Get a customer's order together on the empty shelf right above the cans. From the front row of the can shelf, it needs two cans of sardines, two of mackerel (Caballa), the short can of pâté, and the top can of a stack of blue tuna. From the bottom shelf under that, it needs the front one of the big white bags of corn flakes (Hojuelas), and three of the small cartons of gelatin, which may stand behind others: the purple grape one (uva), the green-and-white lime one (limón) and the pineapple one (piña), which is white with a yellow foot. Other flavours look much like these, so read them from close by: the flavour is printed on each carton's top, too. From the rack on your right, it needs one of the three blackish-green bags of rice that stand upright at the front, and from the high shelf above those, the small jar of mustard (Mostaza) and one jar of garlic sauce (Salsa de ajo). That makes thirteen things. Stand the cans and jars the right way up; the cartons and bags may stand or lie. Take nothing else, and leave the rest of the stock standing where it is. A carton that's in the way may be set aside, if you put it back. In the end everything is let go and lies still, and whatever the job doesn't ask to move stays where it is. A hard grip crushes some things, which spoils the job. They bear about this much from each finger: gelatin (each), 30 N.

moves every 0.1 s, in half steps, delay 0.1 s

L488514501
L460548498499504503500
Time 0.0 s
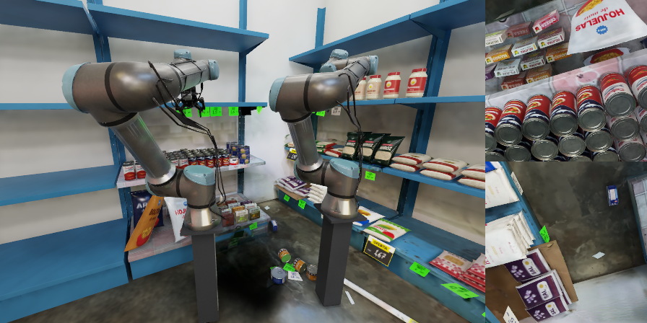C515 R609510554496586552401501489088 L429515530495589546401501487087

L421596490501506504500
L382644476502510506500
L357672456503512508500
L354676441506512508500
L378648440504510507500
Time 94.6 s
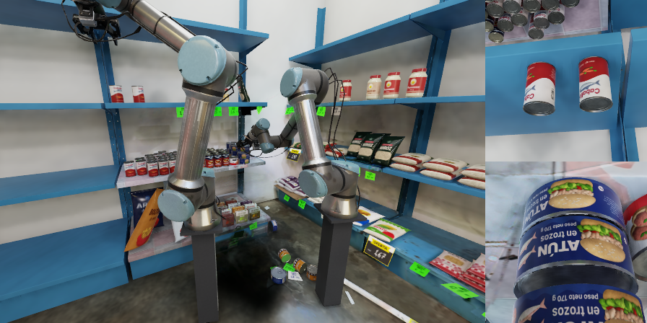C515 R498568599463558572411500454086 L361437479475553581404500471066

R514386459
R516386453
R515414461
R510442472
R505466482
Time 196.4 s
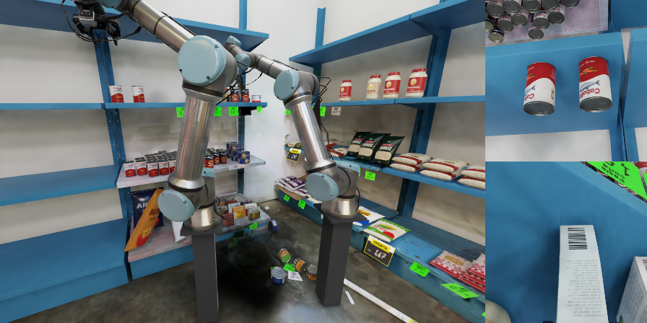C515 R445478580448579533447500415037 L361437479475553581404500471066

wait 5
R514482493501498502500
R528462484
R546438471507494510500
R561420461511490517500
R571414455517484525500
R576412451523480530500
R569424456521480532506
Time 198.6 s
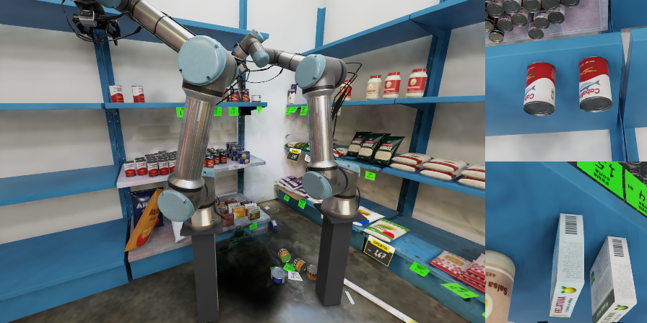C515 R460461570428561534458502409043 L361437479475553581404500471066

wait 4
R501520494498496497500
R508572480489486491500
R520642455476472482500
R537710422463458477500
R554758387450448476500
R547712401457458483500
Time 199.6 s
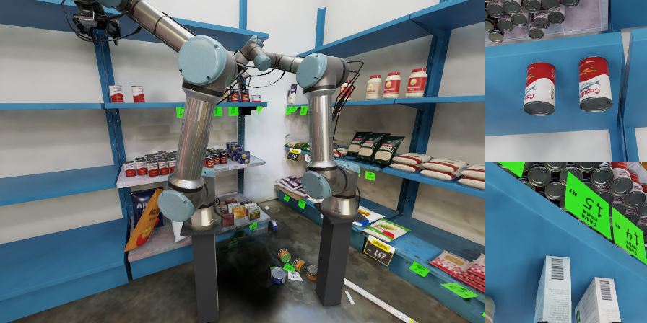C515 R462475566430568522467497406043 L361437479475553581404500471066

R557714380452456489500
R560700370451458495500
R560684368452462501500
R551646386459470504500
R535598419472480505500
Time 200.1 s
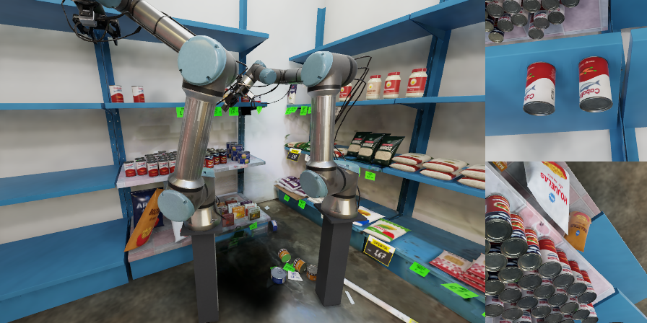C515 R470507548433573488489475404043 L361437479475553581404500471066

R521558449481488503500
R511530473489494502500
R505516487496496501500
R503508493
R502504496
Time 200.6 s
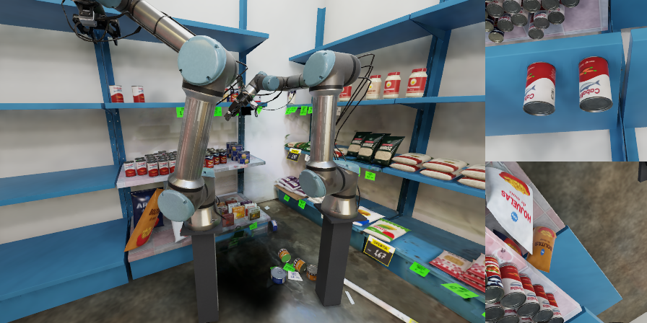C515 R474517540433571476496465406043 L361437479475553581404500471066

hold
hold
hold
R510532525497502499500
R536622586493506497500
R587750658487510495500
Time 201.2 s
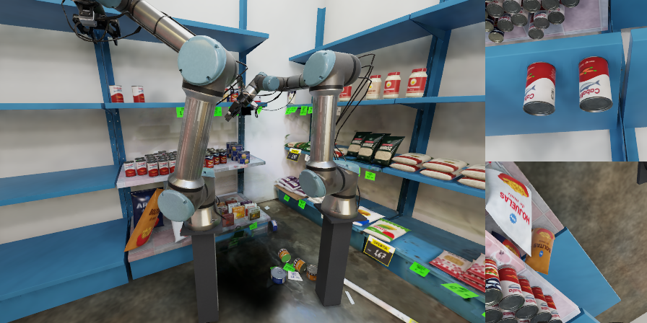C515 R475518541433571476496465407043 L361437479475553581404500471066

R582736647488508496500
R569688613491506497500
R619766627484510498500
R597710594487508499500
R580670572490506499500
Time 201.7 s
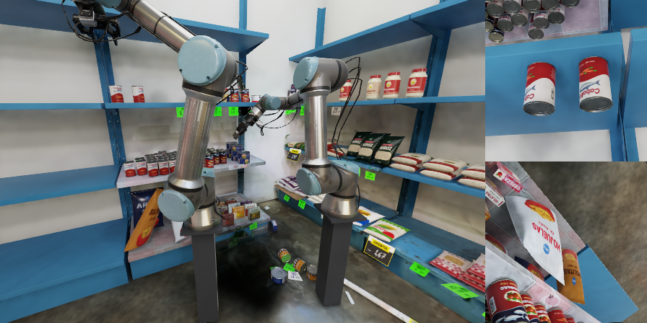C515 R488554562434570474491458409043 L361437479475553581404500471066

R636756577484510501500
R612706555487508502500
R674798547482512505500
R640736529484510506500
R607676515489508505500
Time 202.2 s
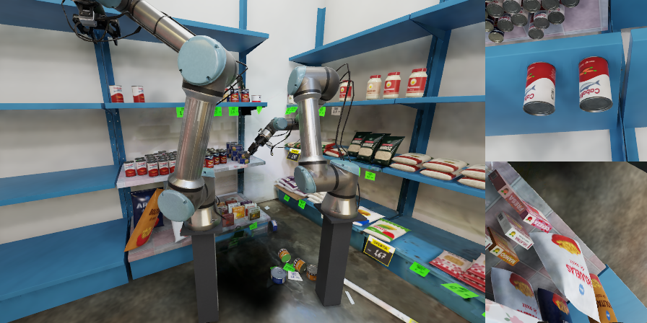C515 R507589572432568472488452413043 L361437479475553581404500471066

R628706489487512509500
R637718468485512510500
R616684468487512509500
R598654463488510508500
R562598470492506506500
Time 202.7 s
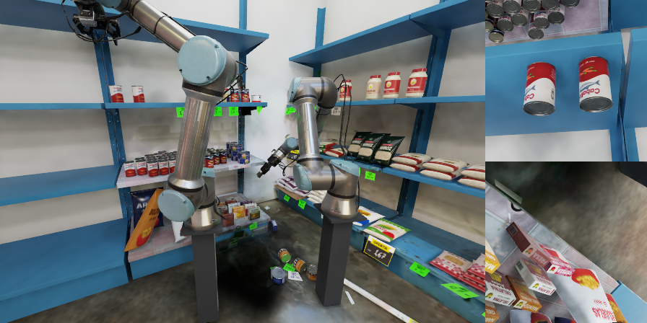C515 R525618570427563472485445418043 L361437479475553581404500471066

R537558480495504503500
R519532489
R509516496
R503510498
R502506499
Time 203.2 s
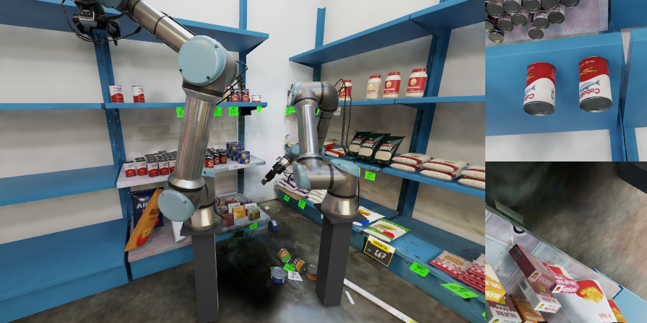C515 R530625567426561471485443419043 L361437479475553581404500471066

R500504500
hold
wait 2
R494508516506496501500
R481534554521486505500
R456574607540470509500
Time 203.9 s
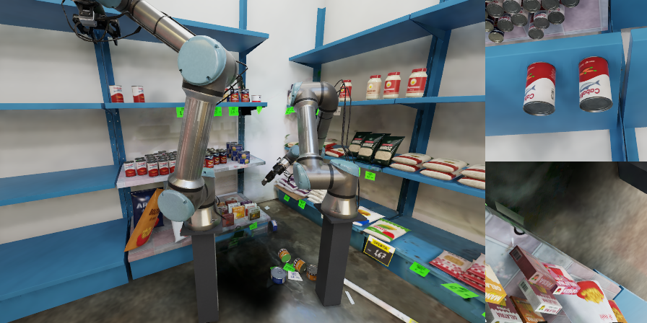C515 R530626568426561472485444418043 L361437479475553581404500471066

R425622654562452514500
R393670685580438518500
R409646651568448515500
R391668646574442517500
R381678628574442517500
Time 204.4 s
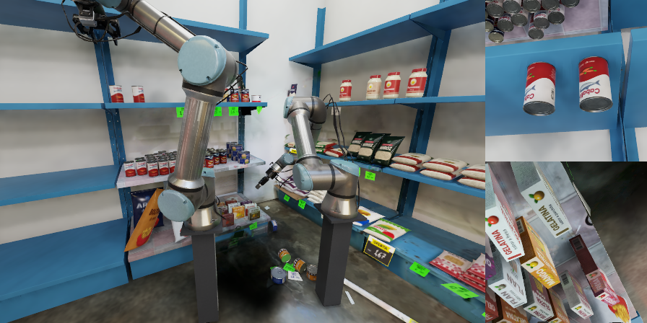C515 R520643589428564474508470405043 L361437479475553581404500471066

R379680613572442517500
R394654586561452515500
R423608554541466511500
R452566530526480507500
R474534515512490504500
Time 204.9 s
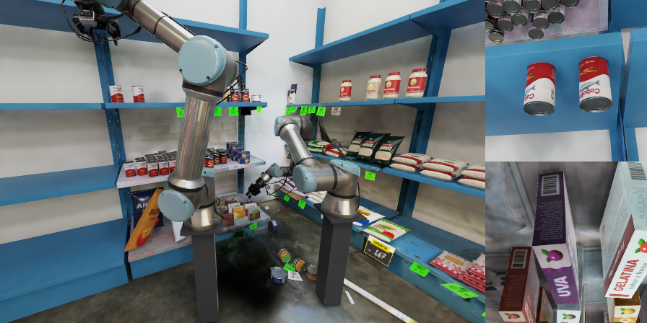C515 R504667604429567477534503406043 L361437479475553581404500471066

R487516506507494503500
R492506503
R496502501
hold
hold
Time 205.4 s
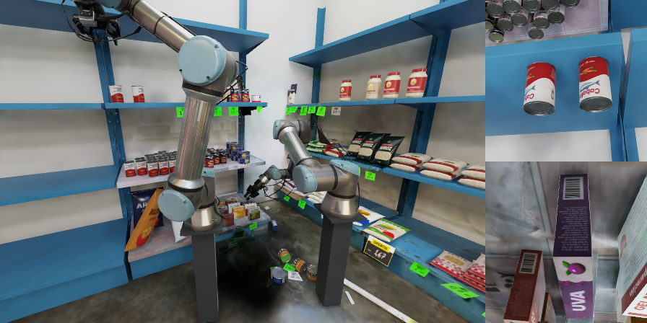C515 R502670605429567477537508408043 L361437479475553581404500471066

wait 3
R504508502499498491500
R505516504499496484500
R506524506500492478500
R507530507500490476500
R506536506500490476500
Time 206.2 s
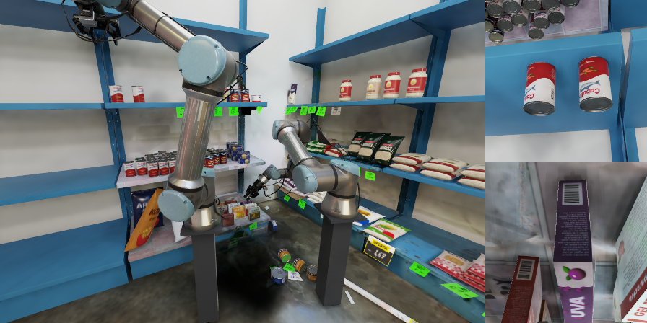C515 R502672606434571475540505408043 L361437479475553581404500471066

R505540504500490478500
R503542501499492481500
R500544500502494484500
R499542498501496487500
R497540499501496490500
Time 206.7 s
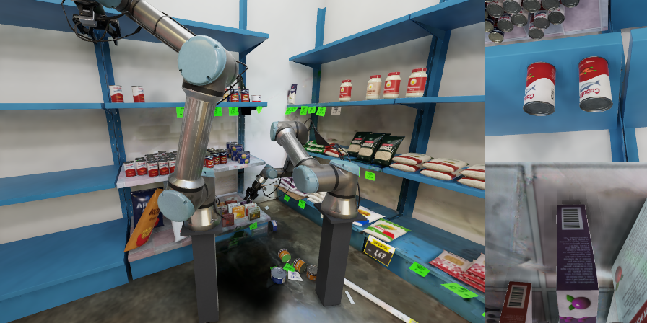C515 R503677606442577473544501410043 L361437479475553581404500471066

R497534499501498494500
R496530501
R497522499501500497475
R497514499500500500475
R498508501500500500475
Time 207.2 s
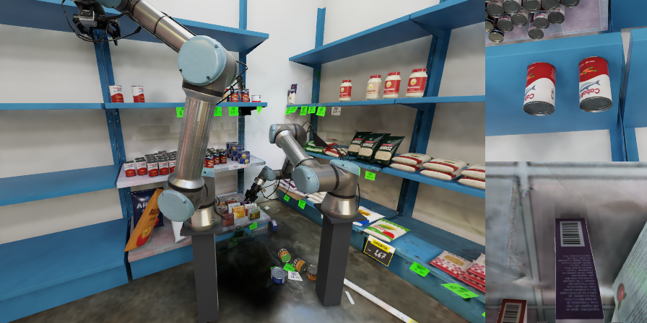C515 R502682606445579472545500411043 L361437479475553581404500471066

R500504500
R500502500500500500485
hold
hold
hold
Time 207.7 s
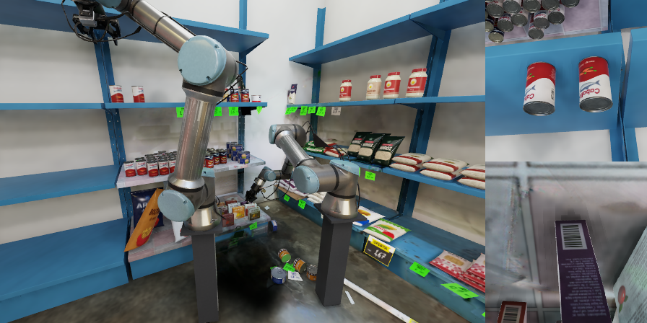C515 R502683605445579472545500411018 L361437479475553581404500471066

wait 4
R504494502500502500500
R509486503499504503500
R517472503499508506500
R523458506498512508500
R529438507498516511500
R535424505497520514500
R542408501497522517500
R547396498497526517500
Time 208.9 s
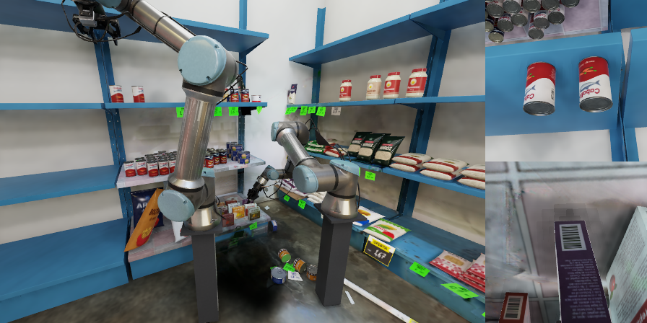C515 R506676605439575475538501408018 L361437479475553581404500471066

R546396493497524517500
R544400490498522516500
R532426493499516513500
R521448495500510507500
R512468499501506504500
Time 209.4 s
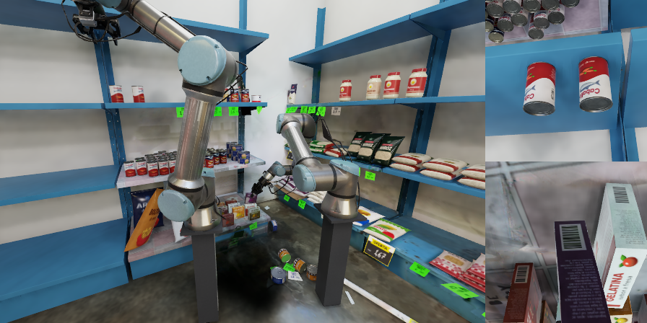C515 R512664604432570481529501404018 L361437479475553581404500471066

R506482501
R504488502
R502492503
R502492503
R501496502
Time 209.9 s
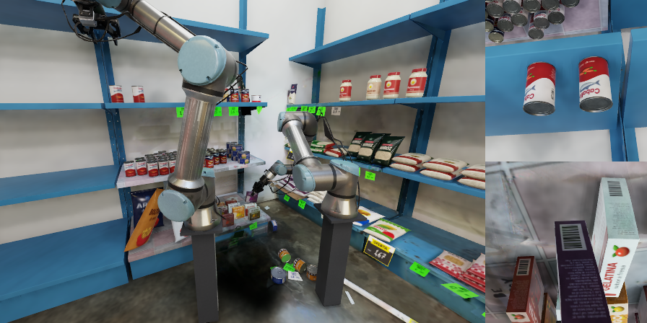C515 R513661604430569482527502404018 L361437479475553581404500471066

hold
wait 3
R505480482498502501500
R511460463498506501500
R520424436498510504500
R527396414498512504500
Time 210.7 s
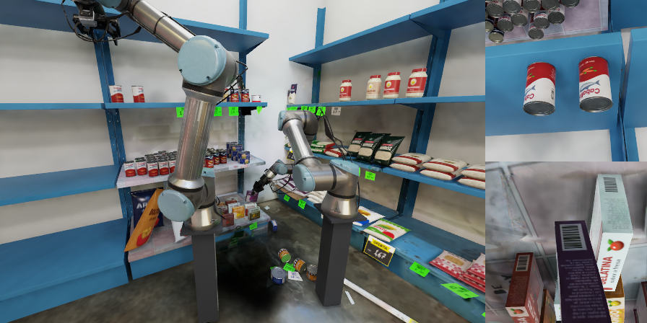C515 R514658602430569483526502403018 L361437479475553581404500471066

R527370400496514505500
R527356393496514505500
R521386416498512504500
R515378418498510504500
R511372420499510503500
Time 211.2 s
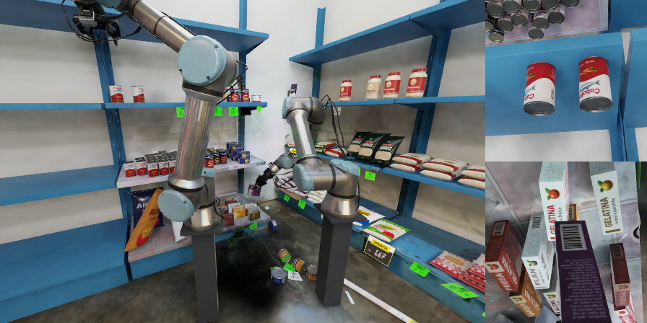C515 R517640589427567486519501402018 L361437479475553581404500471066

R504352420498510501500
R498338419498508501500
R496372437498506501500
R488366446
R479358451499502498500
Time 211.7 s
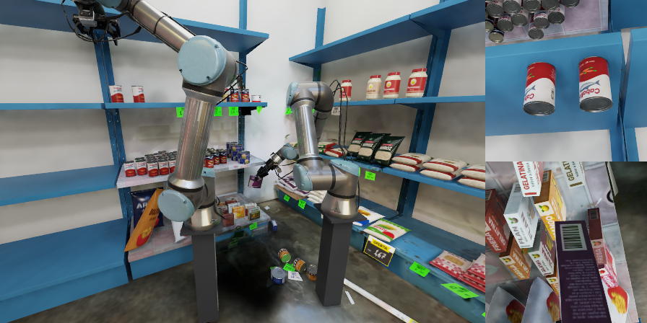C515 R518619578426567490515501401018 L361437479475553581404500471066

R468342456
R462326458498502497500
R469364468
R465360470
R465354473499502496500
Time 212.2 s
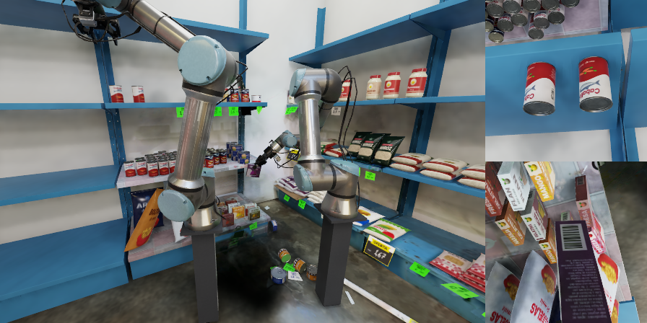C515 R513595572427567490513500401018 L361437479475553581404500471066

R459338472
R455324470499502496500
R464362476
R464358476499504498500
R463352474
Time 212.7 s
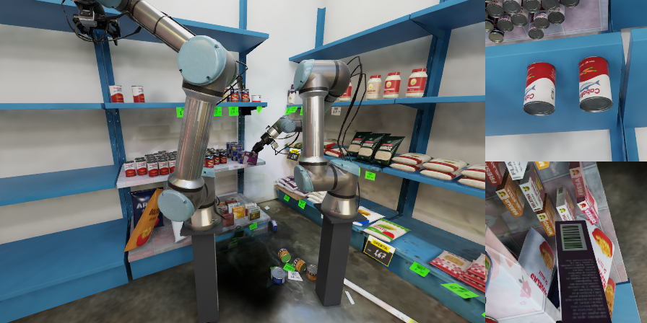C515 R508574568428568491512499401018 L361437479475553581404500471066

R460336474499504498500
R457322471499506498500
R467360476
R464358476
R464352476499504498500
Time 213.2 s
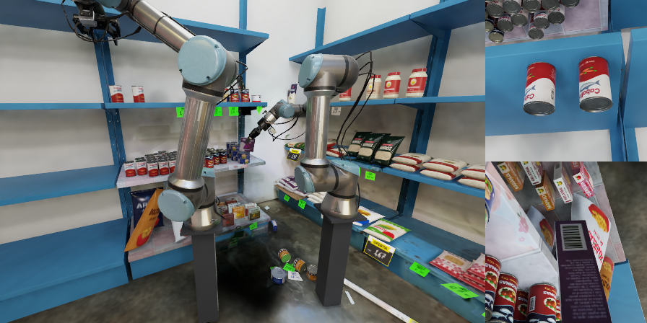C515 R503551565428569492510499400018 L361437479475553581404500471066

R459338475499506498500
R456322474498506497500
R467360479499506498500
R465356480501506497500
R463352481501508497500
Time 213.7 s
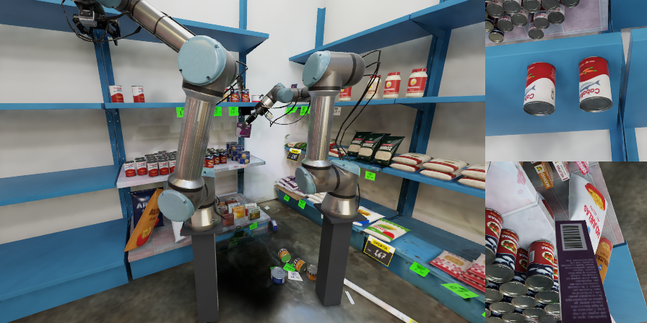C515 R497528562428569494507498400018 L361437479475553581404500471066

R458336485501510497500
R454322490501512497500
R466360492499508498500
R463356499499510498500
R460356505499512498500
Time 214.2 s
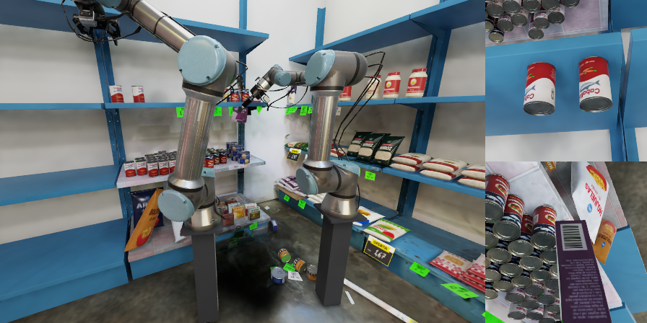C515 R491504560429570498502498400018 L361437479475553581404500471066

R457350519501518497500
R455344530502522496500
R454354546501526494500
R453368558501528494500
R454394560501528494500
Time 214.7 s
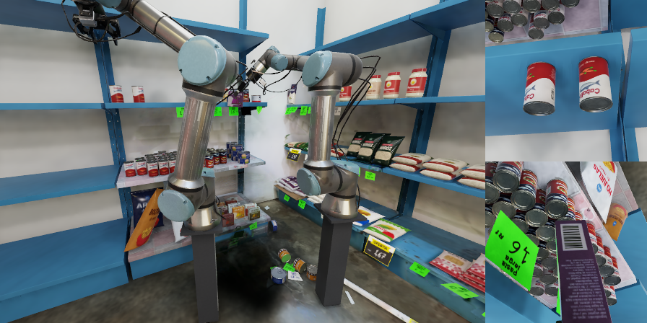C515 R485480564430571506491499400018 L361437479475553581404500471066

R456420556501526494500
R460444548501524494500
R465462541499520496500
R467474537499518496500
R469482536501516497500
